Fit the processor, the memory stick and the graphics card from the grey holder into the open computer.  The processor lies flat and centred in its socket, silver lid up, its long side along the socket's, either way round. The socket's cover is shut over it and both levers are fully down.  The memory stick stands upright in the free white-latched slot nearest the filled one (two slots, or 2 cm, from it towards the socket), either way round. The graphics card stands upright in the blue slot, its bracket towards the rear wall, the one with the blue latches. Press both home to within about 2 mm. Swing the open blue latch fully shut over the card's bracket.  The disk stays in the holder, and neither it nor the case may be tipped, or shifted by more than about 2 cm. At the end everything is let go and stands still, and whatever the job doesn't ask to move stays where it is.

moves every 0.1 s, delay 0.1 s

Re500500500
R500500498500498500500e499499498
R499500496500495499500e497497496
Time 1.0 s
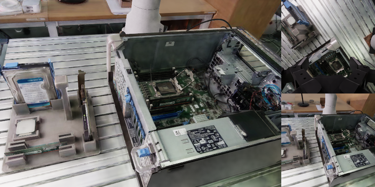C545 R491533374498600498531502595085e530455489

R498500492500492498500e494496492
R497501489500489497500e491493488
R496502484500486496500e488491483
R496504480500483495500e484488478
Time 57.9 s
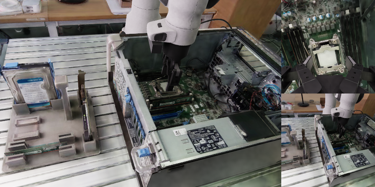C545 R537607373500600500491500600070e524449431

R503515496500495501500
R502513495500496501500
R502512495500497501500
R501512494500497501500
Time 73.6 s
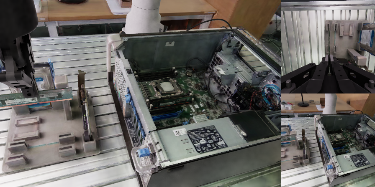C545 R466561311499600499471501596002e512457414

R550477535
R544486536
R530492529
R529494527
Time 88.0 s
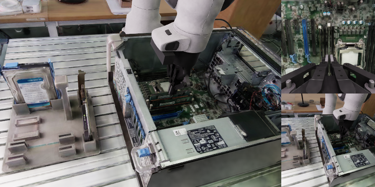C545 R539601357500600500472500596002e524450428

R500503497
R500503497
R501501497
R501499497
R501497497
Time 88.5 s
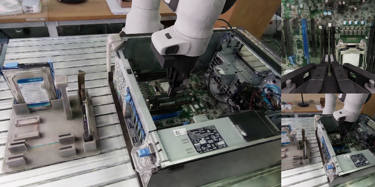C545 R539603357499600501471498596002e525451426

R501496497
R501496497
R501496497
R501496497
R501496497
R501496497
R501496497
R501496497
R501496497
R501497498
R500498500
R500500501
R500501503
R499502503
R499504503
R499505504
R499507504
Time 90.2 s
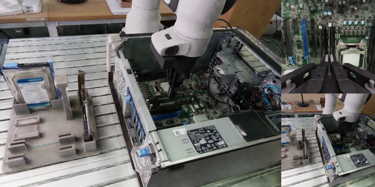C545 R539603357499600501471498596002e525451426

R499509504
R499510505
R499510505
R499510505
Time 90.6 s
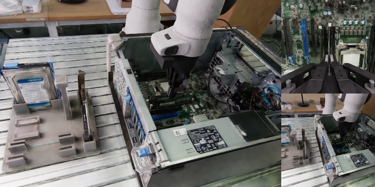C545 R539603357500600501472499596002e525451426

R499509504
R499509504
R499509504
R499509504
R499509504
R499509504
R499509504
R499509504
R499510505
R498511505
R498513506
R498514506
R498514506
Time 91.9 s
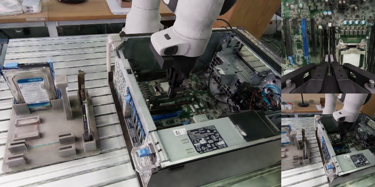C545 R539604357500600501472499596002e525451426

R498514506
R498514506
R498514506
R498514506
R498514506
R498514506
R498514506
R498514506
R498513506
R498512506500500501515
R498510505500500501515
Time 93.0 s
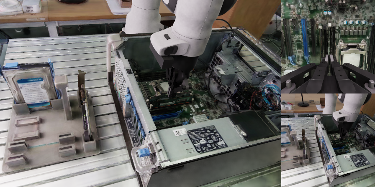C545 R539604357500600500472500596002e525451426

R499508505500500501515
R498506507
R498504507
R497503508
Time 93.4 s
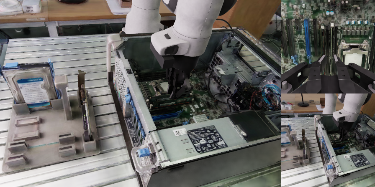C545 R539603356500600499471502596017e526451426

R497502509
R497500509
R497500509
R497500509
R497500509
R497500509
R497496509
R498491508
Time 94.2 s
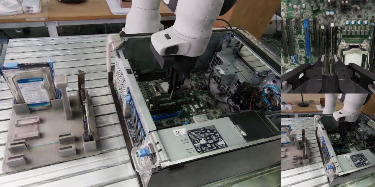C545 R539603356500600499471501596017e525451426

R498486506
R497483505
R496470504
R496458504
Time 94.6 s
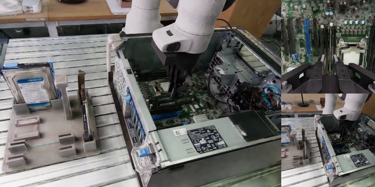C545 R539600356500600500471500596017e524450429

R494441502
R493429501
R487430498499507500519
R482437495499514500519
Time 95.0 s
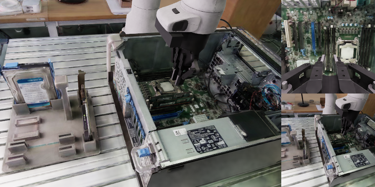C545 R539588355499600501471499596017e520447439

R475450492500521501519
R470460489501524502506
R467469487501526503500
R465474485501526503500
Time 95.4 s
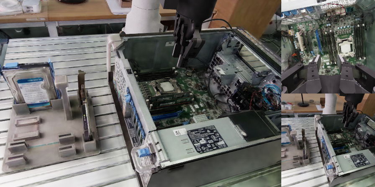C545 R534567351501600500491500600036e514446453

R463480485502527503500
R460484485502527503500
R456491485502527503500
R453498484502527503500
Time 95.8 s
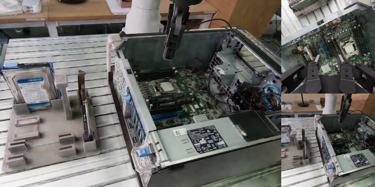C545 R525559346500600500518500598036e514446454

R451505484502527504500
R449509482503527504500
R449512481504527504500
R449513480504527503500
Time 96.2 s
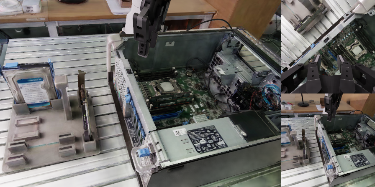C545 R511557342499600500544501590036e513446452

R449512480504527503500
R449512480504527503500
R450512480504527503500
R451512480504527503500
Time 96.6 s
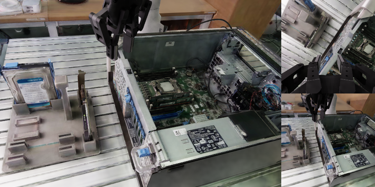C545 R497557337498600502567500574036e513447445

R457519482503527502500
R462527484503527502500
R471539488503527501500
R479549489503527501500
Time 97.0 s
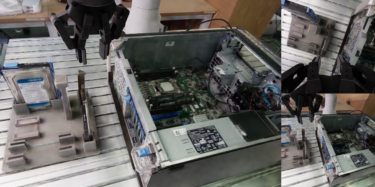C545 R485560333496600504585501553036e513448437

R486553490502522500500
R490551492501517500500
R492545493500512500500
R494532494500508499500
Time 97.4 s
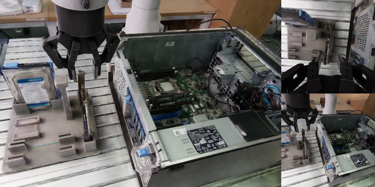C545 R481571332496600507594502535036e513450428

R496527496500506499500
R496523497500504499500
R496523497499503499500
R496523497
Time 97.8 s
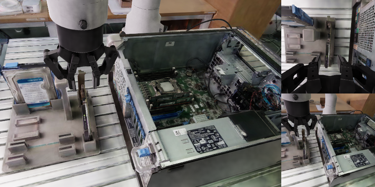C545 R481577331496600507595502532036e513452423

R497523498
R497523499
R497523500
R497523500
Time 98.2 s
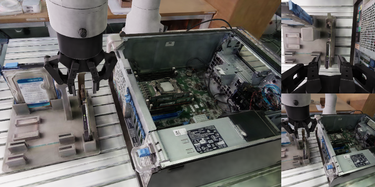C545 R481580330496600507595502531036e513453421

R497520501
R498517501
R498514501
R498513501
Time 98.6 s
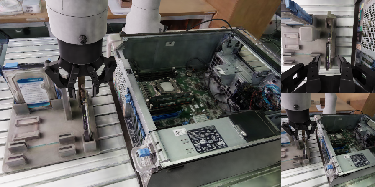C545 R480582330495600507595502530036e513454420

R498512501
R498512501
R498511502
R498509502
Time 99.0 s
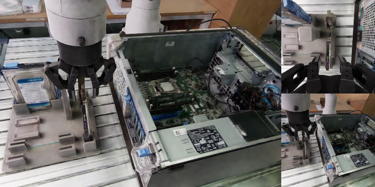C545 R480584330496600507596502529036e513454419

R499505501
hold
R502498499
R502497499
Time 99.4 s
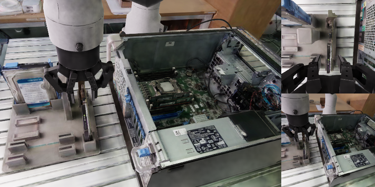C545 R479586331497600507596501529036e512455418

R502497499
R501497500
R501497500
R500497500
R500497500
R500497500
R500497500
R500497500
R501498500
hold
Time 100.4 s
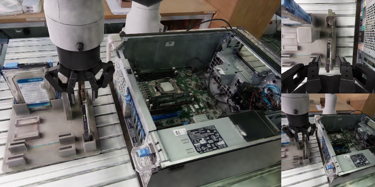C545 R480586330497600507596501530036e513455418

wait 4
R500508501
R500517501
R500524501501501500500
R499530500
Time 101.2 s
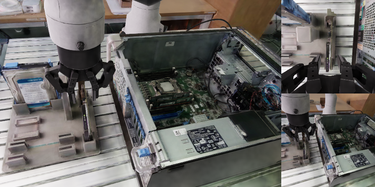C545 R480586330497600506596501529036e513455417

R498530498
R497529497
R497526496500501501500
R497523496
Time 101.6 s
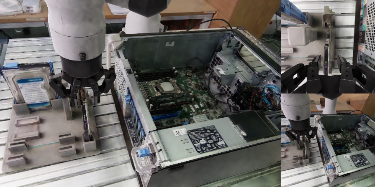C545 R481591331498600507596500528036e513456415

R496519496
R496518496
R496518496
R497517496
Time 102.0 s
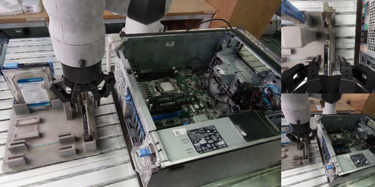C545 R481594331498600507596500527036e513457412

R497517496
R497516496
R497514496
R497513496
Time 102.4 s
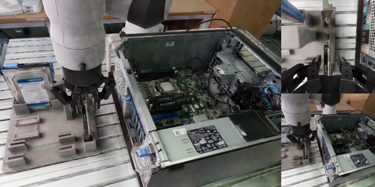C545 R481596331498600507596500527036e513458411

R497512496
R497511496
R497510496
R498507497
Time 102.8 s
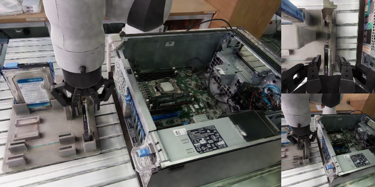C545 R480598331498600507596500528036e513459410

R498503497
R499500496
R500498497
R500497498
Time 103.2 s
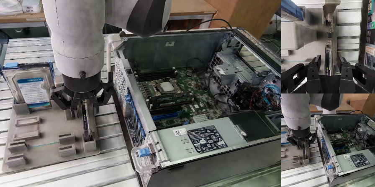C545 R480600330497600507596501528036e513460408

hold
R501499502
R501500502
R501500502
R501500503
R501500503
R501500503
R501499502
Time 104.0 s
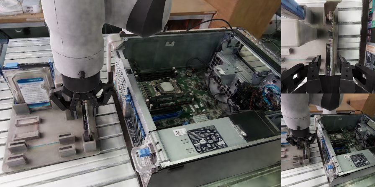C545 R480599329497600507596501528036e513460408

hold
hold
hold
R500499501500500500464
R500499501500500500464
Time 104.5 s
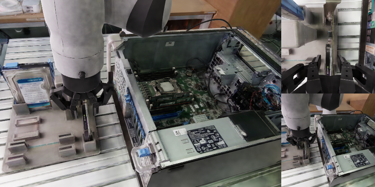C545 R480599330497600507596501528035e513460408

R500499501500500500465
R500499501500500500480
R500499501500500500486
R500499501500500500486
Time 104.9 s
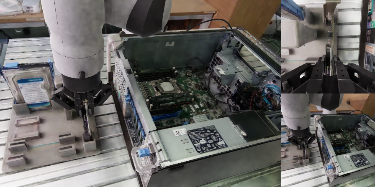C545 R480599330497600507596501528014e513460409

R500499501500500500486
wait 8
R500491501
R500483501
R501460500
R501439498
R501422498
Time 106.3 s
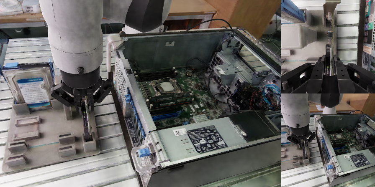C545 R480595331498600508596499527014e513458412

R500412498
R499413499498498502490
R499417499499497503490
R502430500499490504490
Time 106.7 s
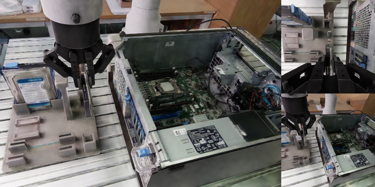C545 R481572330501600507595497530014e513451425

R504440500499483504490
R510452501499477504490
R514459502499474503490
R522470503499473504490
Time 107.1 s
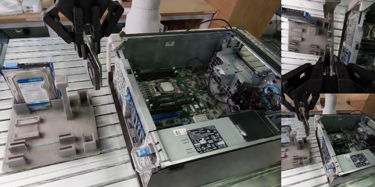C545 R485554332501600506589496546014e512448437

R529478503499473504490
R536487505499473504490
R540494507499473504490
R528497507499481504490
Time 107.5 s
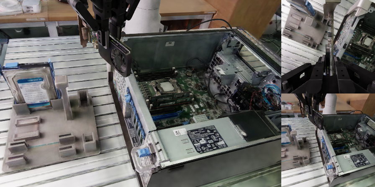C545 R496548333501600505573495568014e513447442

R527498508498481504490
R528497507497479504490
R520496505497483504490
R526496504496482504490
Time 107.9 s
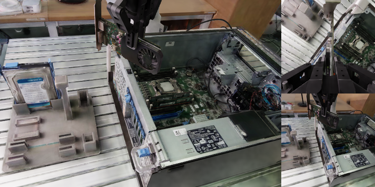C545 R506549335501600506559494581014e513447445

R530496504496479504490
R522497501496483504490
R527497502496482503490
R530497502495480503490
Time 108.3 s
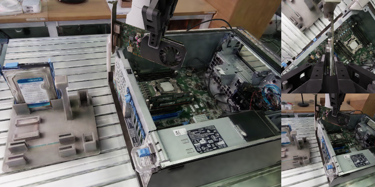C545 R517549338501600507541494591014e514446448

R522497500495484503490
R528497501495482503490
R532497502495480502490
R525496500495483502490
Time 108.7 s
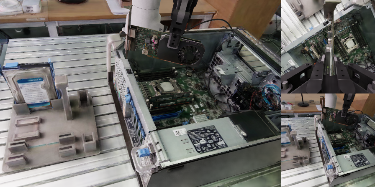C545 R527549340500600506523494597014e514446449

R529498500495482502490
R532499501495479501490
R530508500495476500490
R528517500495474500490
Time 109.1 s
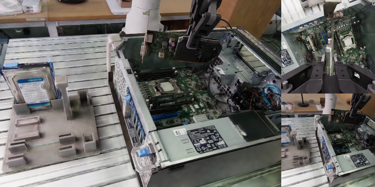C545 R537550342500600505502495600014e515446450

R518530498496476500490
R509540497496478499490
R503536494497485500490
R500541491498491500490
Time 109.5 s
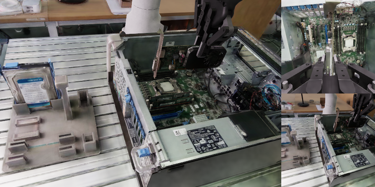C545 R542557344500600502476498597014e516446449

R500544488498496500490
R499548486
R499540487
R498542487
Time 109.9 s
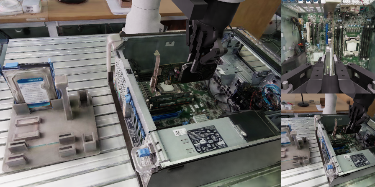C545 R542569345500600502471498596014e518447444

R498541487
R498540486
R498538487
R498527487
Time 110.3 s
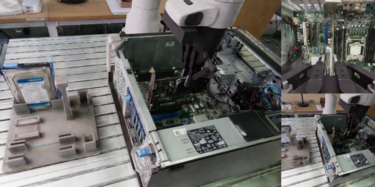C545 R541580344500600502471498596014e520448437

R496522487
R495518486
R494516486
R495513487
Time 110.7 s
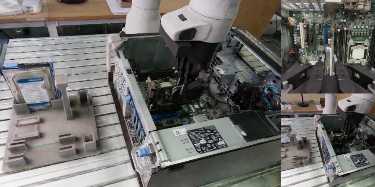C545 R540586344500600502471498596014e522449432

R495513487
R495513487
R494513487
R493514487
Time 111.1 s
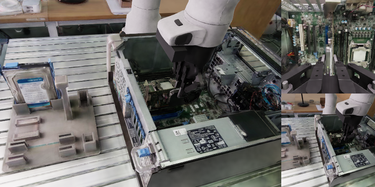C545 R539588343500600502471498596014e523450430

R492514487
R494513487
R495510488
R497508488
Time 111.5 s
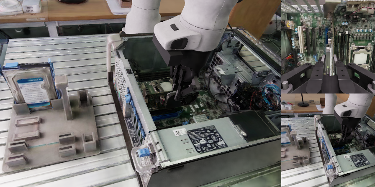C545 R538590343500600502471498596014e523450428

R498506488
R498505488
R498505488
R498505490
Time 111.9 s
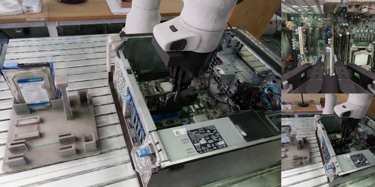C545 R538591343500600502471498596014e524450428

R499505492
R501503494
R503501496
R503499498
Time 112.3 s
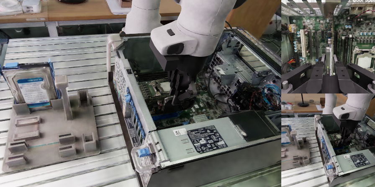C545 R537592340500600500471500596014e524451426

R502498500
R500498501
R499498502
R499499502
